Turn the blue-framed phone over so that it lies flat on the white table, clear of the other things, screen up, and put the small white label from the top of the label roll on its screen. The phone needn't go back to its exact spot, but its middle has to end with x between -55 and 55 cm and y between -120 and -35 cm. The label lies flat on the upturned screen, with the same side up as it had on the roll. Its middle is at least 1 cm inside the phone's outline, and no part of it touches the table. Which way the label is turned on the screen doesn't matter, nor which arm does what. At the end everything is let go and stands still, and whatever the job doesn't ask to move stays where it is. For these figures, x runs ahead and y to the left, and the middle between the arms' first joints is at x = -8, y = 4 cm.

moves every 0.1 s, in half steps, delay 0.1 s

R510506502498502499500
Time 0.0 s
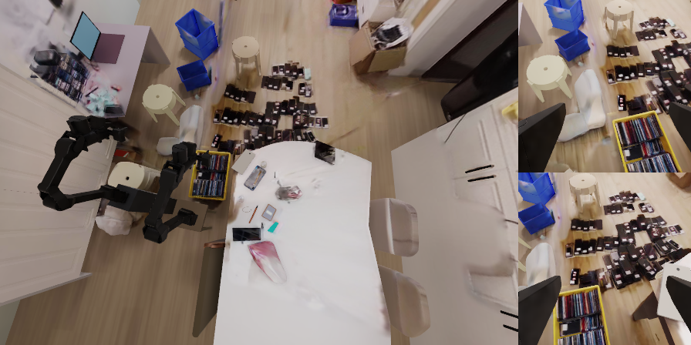C576 R424727339521565573596501472087 L315726369523565572595499470087

R541524508491506500500
R585548511481512498500
R625572507474516499500
R655594494470520504500
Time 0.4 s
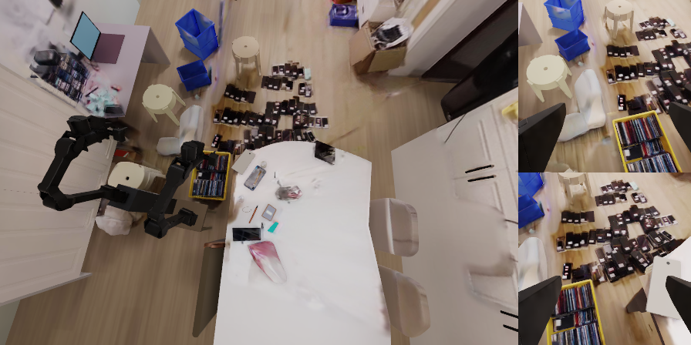C576 R435734340525571566594498466086 L315727369523565572595499470086

R673610474467524509500
R678622448468524512500
R670624426471522515500
R649622410476520518500
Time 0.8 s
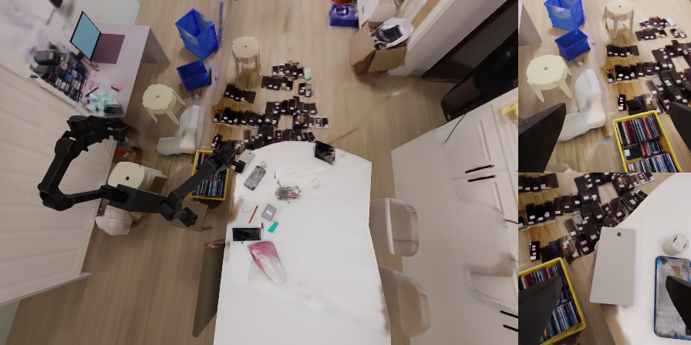C576 R469757332528585544588495452086 L315727369523565572595499470086

R621608408484516517500
R586586423489512515500
R549550450494508508500
R520520481
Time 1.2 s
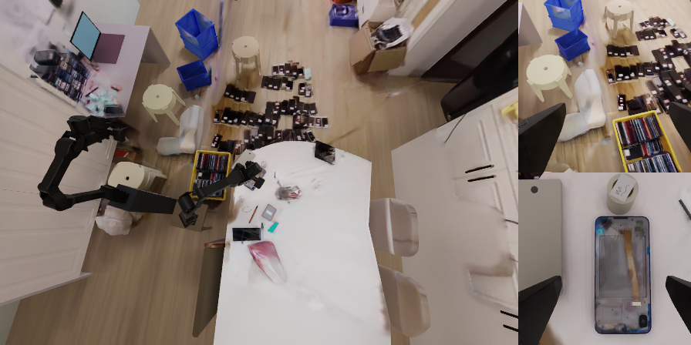C576 R491777315522592531582499443086 L315727369523565572595499470086

R505502498
hold
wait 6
R503512499
R504524502
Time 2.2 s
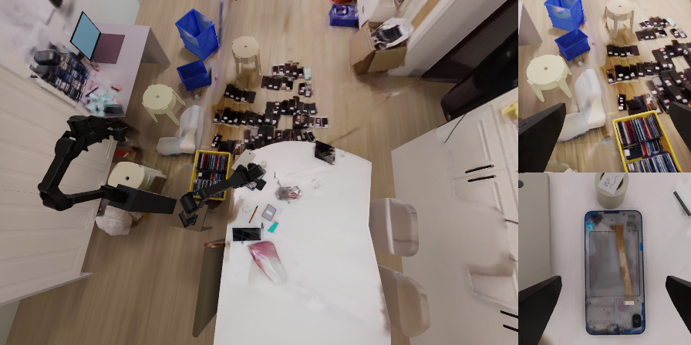C576 R492779314522592531582500443086 L315727369523565572595499470086

R505530503499498502500
R505530504
R507530503
R507528503
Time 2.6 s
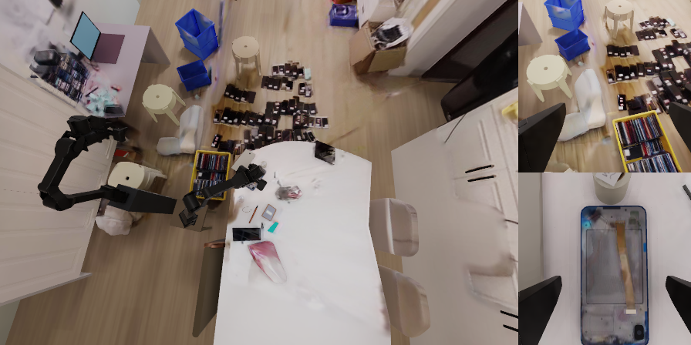C576 R493784314521593531583500444086 L315727369523565572595499470086

R505528503500498500500
R504524502
R502526501
R503524499
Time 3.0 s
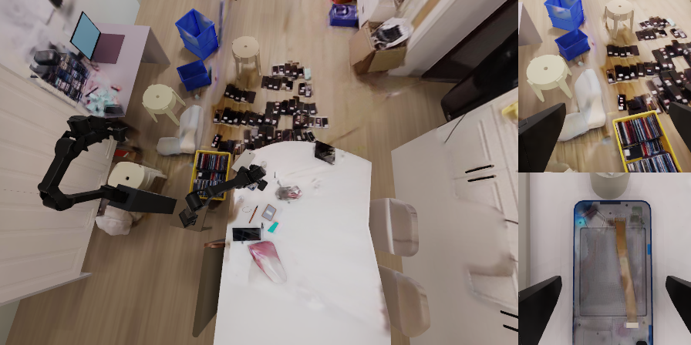C576 R494790315521593531583500444086 L315727369523565572595499470086

R498524499
R498518499
R500506500
hold
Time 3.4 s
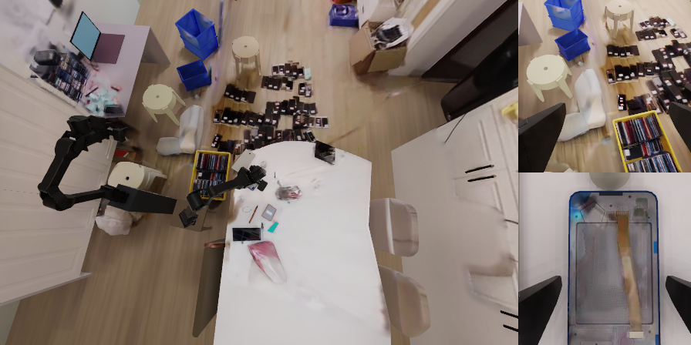C576 R494794315521593531583500444086 L315727369523565572595499470086

R500502500500500500476
R500502500500500500476
R500500500500500500489
R498502499500500500492
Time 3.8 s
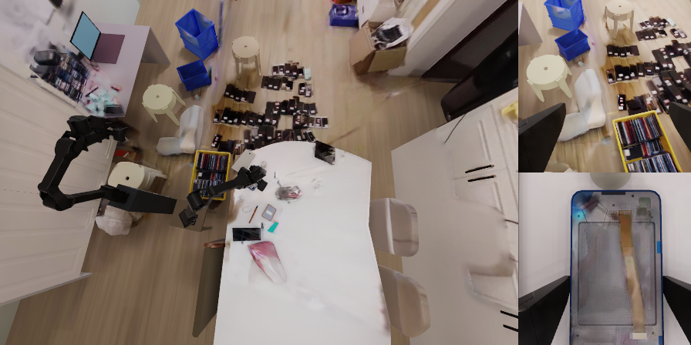C576 R494794315521593531583500444071 L315727369523565572595499470086

R500500500500500500492
R500500500500500500492
R499488497
R496476494
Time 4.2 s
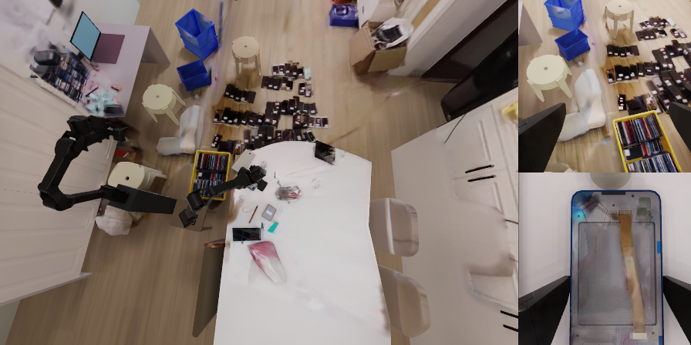C576 R494794315521593531583500444071 L315727369523565572595499470086

R494470493
R496468494
R495468496
R495468496
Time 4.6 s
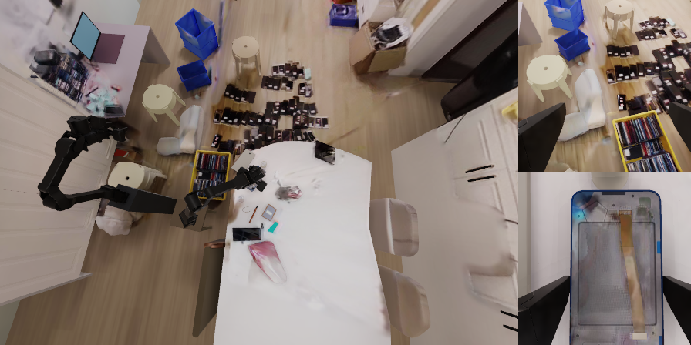C576 R493789313521593531583500444071 L315727369523565572595499470086

R497466497
R499478497
R499478497501502498490 L500500500500500500460
R495474497500506500490 L500500500500500500460
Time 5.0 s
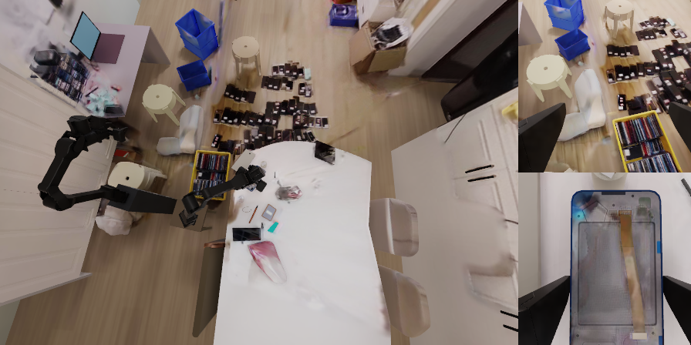C576 R492784312521593531583500444071 L315727369523566572595499470079

R493468497500508500490 L500500500500500500473
R493468497500510500490 L499500502500500500495
R495474497501508498490 L500500500500500500509
R495476497501518498490
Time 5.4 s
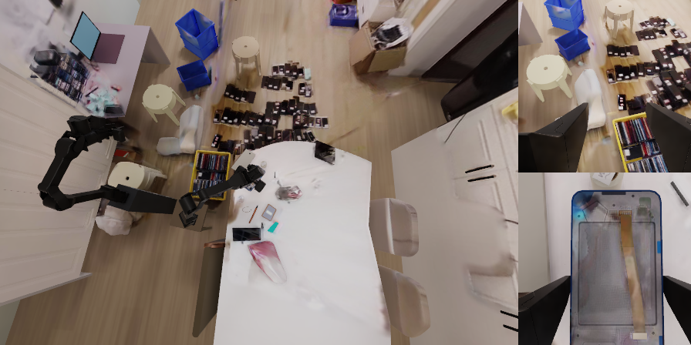C576 R491778312522593530580500440070 L315727369523566572595499470046

R492474498500530500490
R488472501502538501490
R488472501502536501490
R494480499503522499490
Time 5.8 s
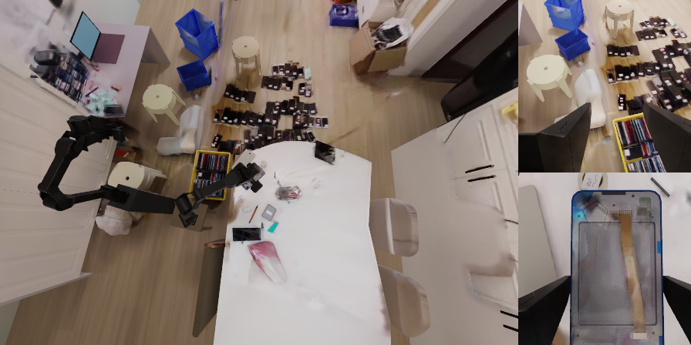C576 R489774311528593524566500425070 L315727370523566572595499470044

R493482501501520498490
R493482501500524500490
R493482501500524500490
R493480501503522499490
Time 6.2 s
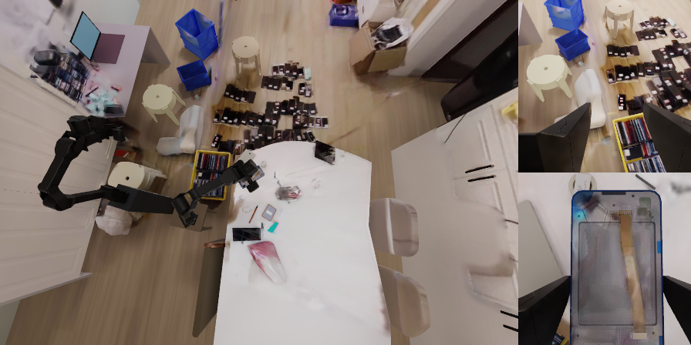C576 R488770312531593519553500415070 L315727370523566572595499470044

R495482502503520499490
R495482502501520498490
R495484502500516500490
R496486500500516500490
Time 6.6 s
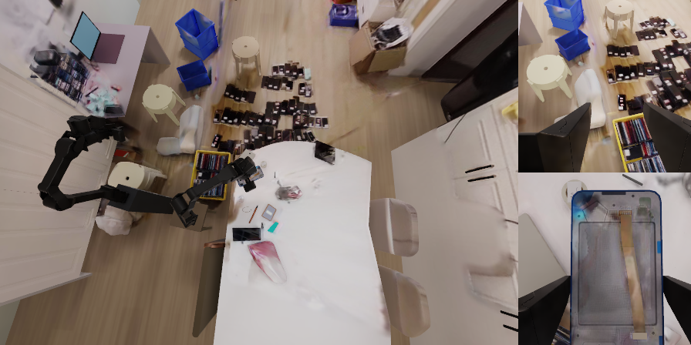C576 R486768312534593515541500409070 L315727370523565572595499470044

R494486499502514501490
R496486500503514499490
R496488500501512498490
R497490501500512500490
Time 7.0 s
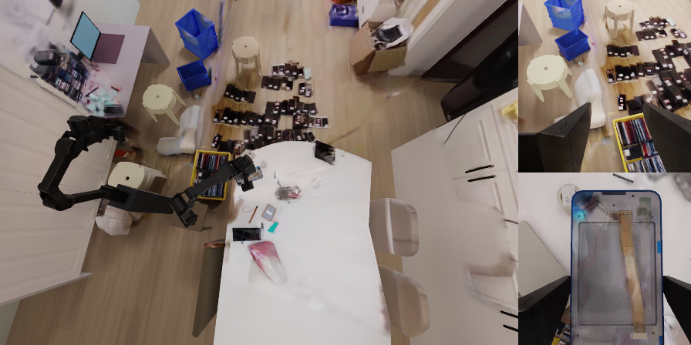C576 R485766312535593512532501405070 L315727370523565572595499470044

R497488501500512500490
R497488501500512500490
R496490500500512500490
R496490500501510498490
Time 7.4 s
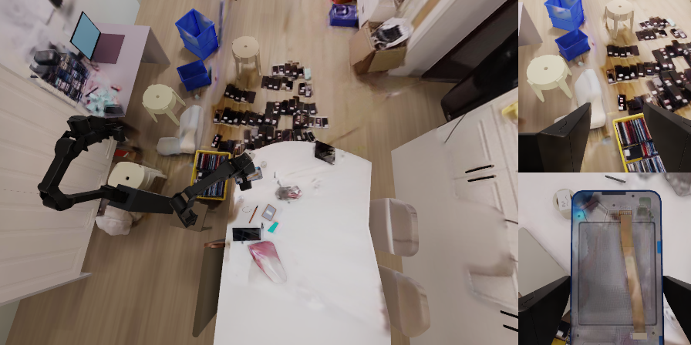C576 R484764312536593509524500403070 L315727370523565572595499470044

R497490501501512498490
R497488501501512498490
R495488502500512500490
R496492500500508500490
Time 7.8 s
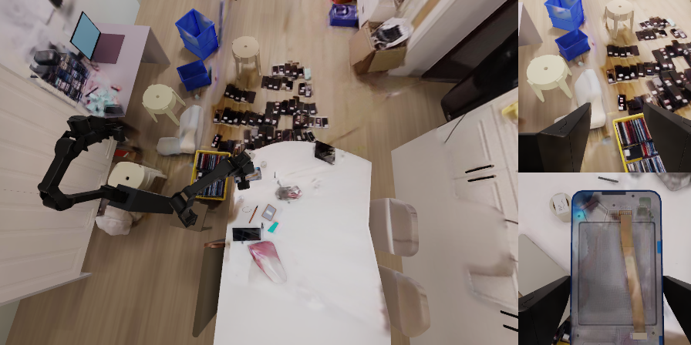C576 R484762312537593506515500401070 L315727370523565572595499470044

R499494502
R502498501
hold
hold
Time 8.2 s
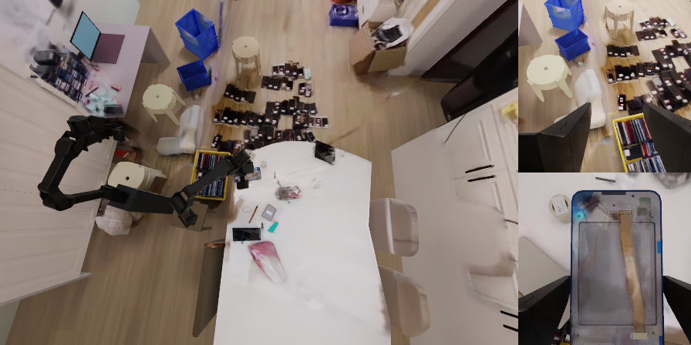C576 R483761312537593505513500401070 L315727370523565572595499470044

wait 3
L505500503502502501500
L520500514505508504500
L541496525509518509500
L565494536515528511500
L589496541519536515500
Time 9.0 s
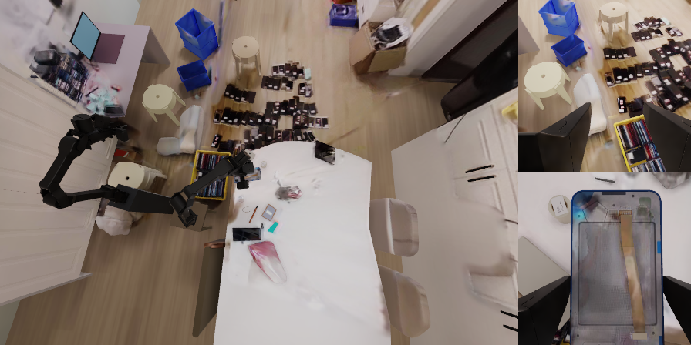C576 R483761312537593505513500401070 L320727373526563573593505462044

L611498546525542518500
L634498544530548520500
L655502536537554521500
L674508523541556521500
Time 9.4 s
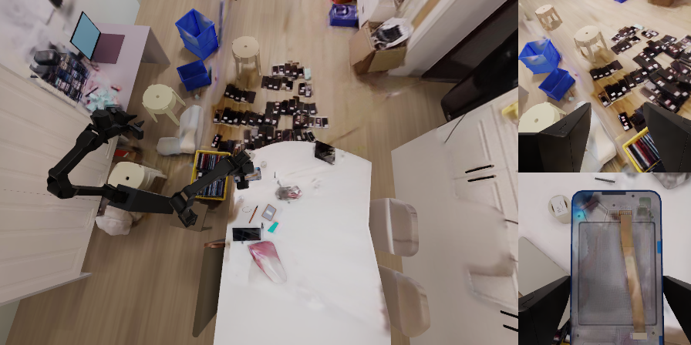C576 R483761312537593505513500401070 L344727382542555572575524438044

L686516506545556521500
L698522485548558520500
L704526464551558519500
L706532440554556516500
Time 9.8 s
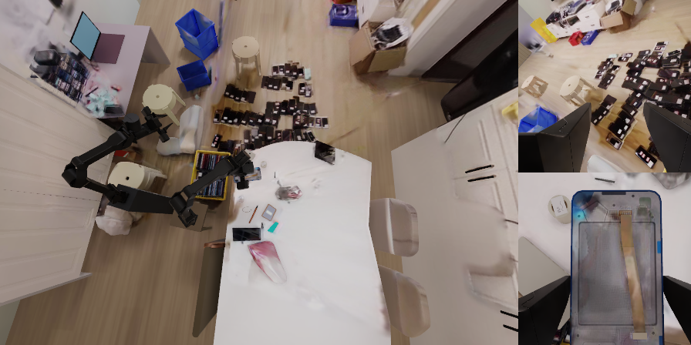C576 R483761312537593505513500401070 L382732382564541565541554427044

L699540415556554512500
L690542393558552509500
L674546375557548506500
L655548360556544504500
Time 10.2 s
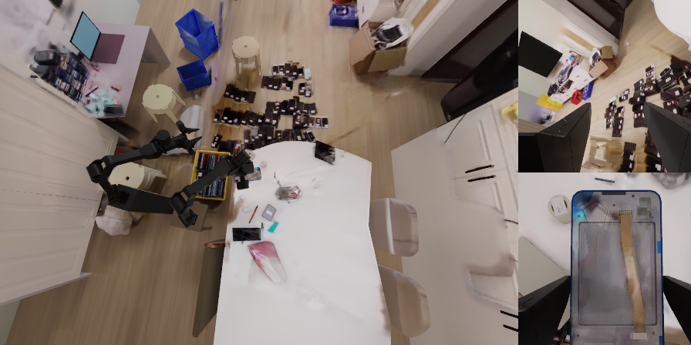C576 R483761312537593505513500401070 L422741363584525549509582444044

L633550354554540498500
L611550353550536497500
L588546356545532494500
L567544368538526493500
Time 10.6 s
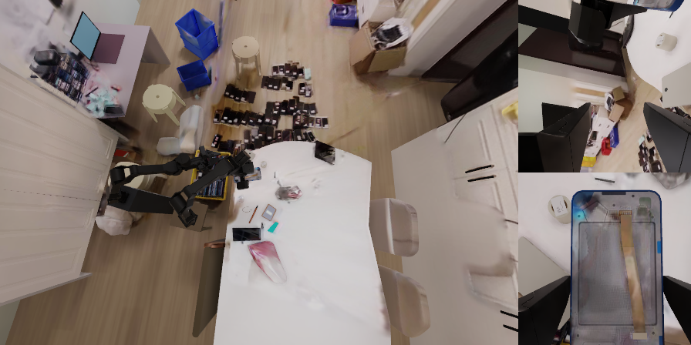C576 R483761312537593505513500401070 L447752334595510529497597476044

L552538383533522491500
L535530404528518493500
L522520429520512494500
L512510459511506496500
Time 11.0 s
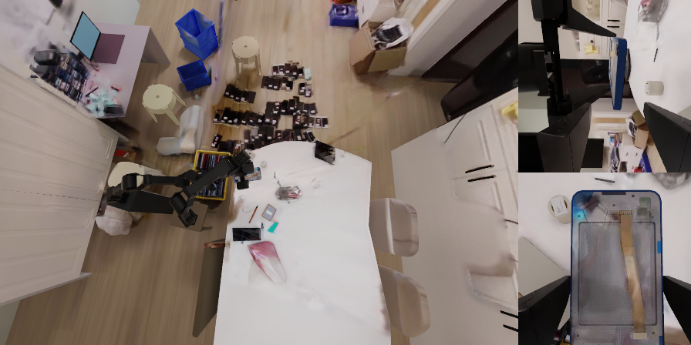C576 R483761312537593505513500401070 L457760311599501515500600498044

L505502485
hold
hold
hold
L499496502
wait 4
L511498505500500500496
L522496510
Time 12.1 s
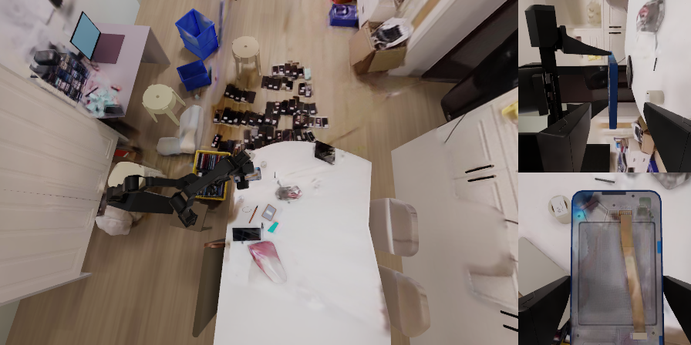C576 R483761312537593505513500401070 L458761308599499513501600500043

L526494514
L522500510
L525500507502500501490
L528500506500500500490
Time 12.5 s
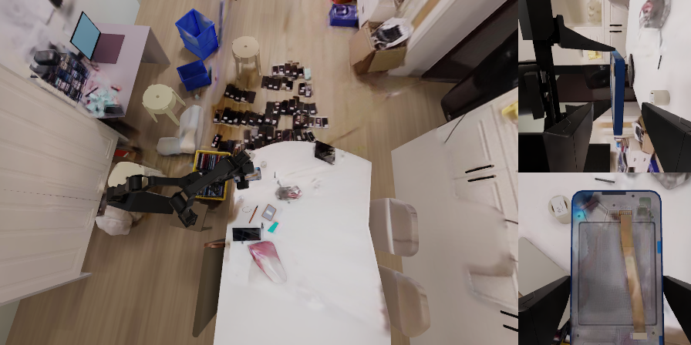C576 R483761312537593505513500401070 L463760310599499514501600501035

L529498504
L529500504
L523498502
L522498501500502500494
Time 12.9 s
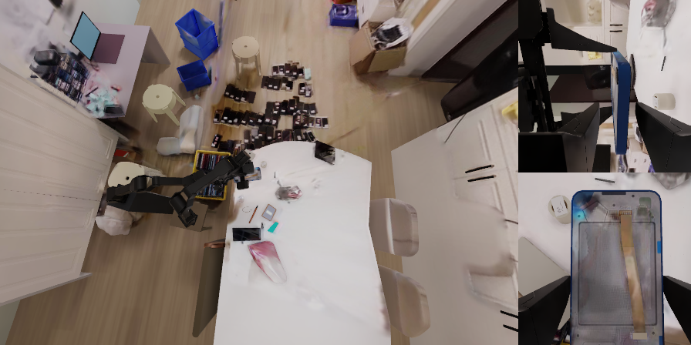C576 R483761312537593505513500401070 L468760311599499514501600501030

L521498503500500500494
L513500501
L504504502
L500504500500500500475
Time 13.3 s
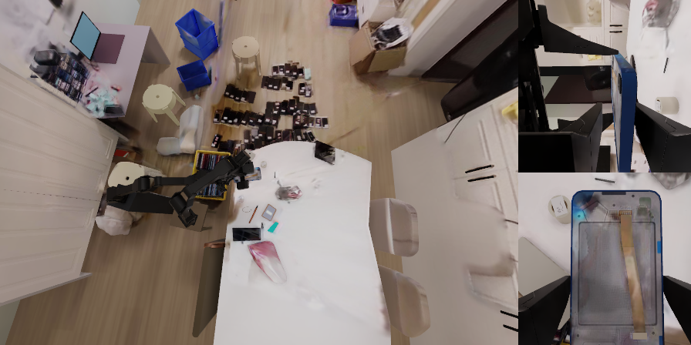C576 R483761312537593505513500401070 L471760311599499513501600501024

L500502500502500501476
L500502500500500500491
L500498500500500500494
L500500500500500500494
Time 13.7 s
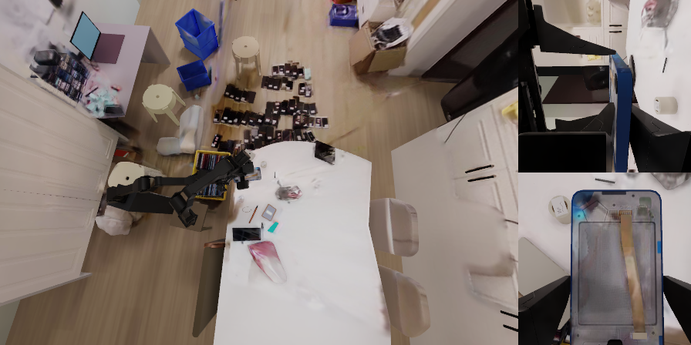C576 R483761312537593505513500401070 L471760311599499513501600501006

L499500502500500500494
R499500502502500501517
R499498502502500501517
R500500500500500500512
hold
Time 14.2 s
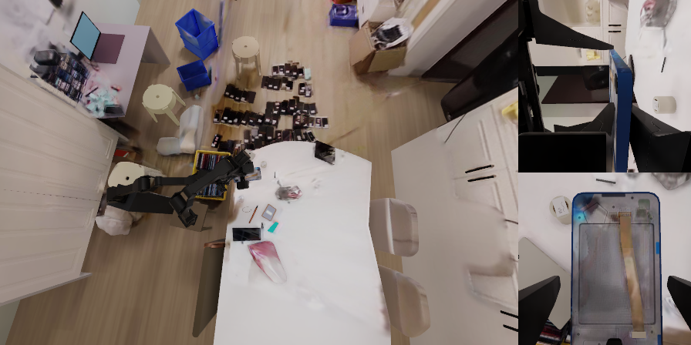C576 R483761312537593505513501401087 L471761311599500514500600500006

hold
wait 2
R500490500
R499482502
R500478500
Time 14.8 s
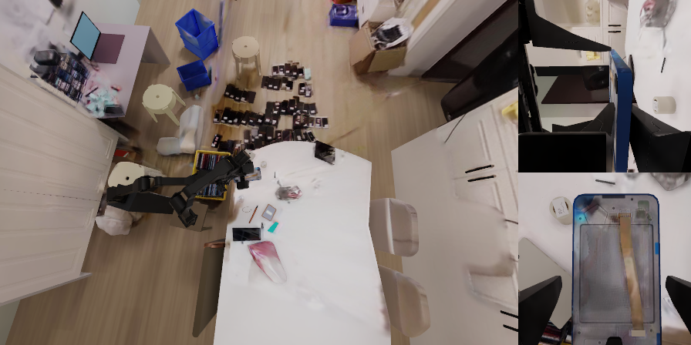C576 R483760312537593505513500401086 L471761311599500513500600500006

R498480499
R498482499
R500482500
R500482500
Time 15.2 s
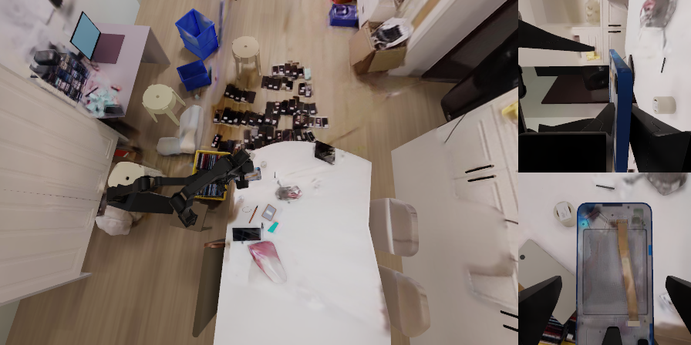C576 R483756312537593505513500401086 L471761311599500513500600500006

R500486500
R501488498
R500492500
R498492499
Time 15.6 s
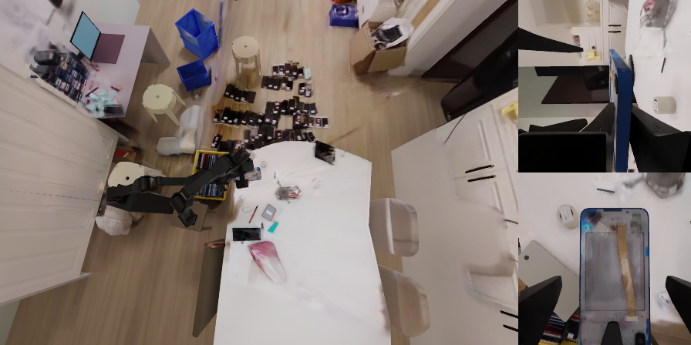C576 R483753312537593505513500401086 L471761311599500513500600500006

R500492500
R500492500 L500500500490502498494
R500494500 L500498500479502497494
R498492499 L500500500473502496494
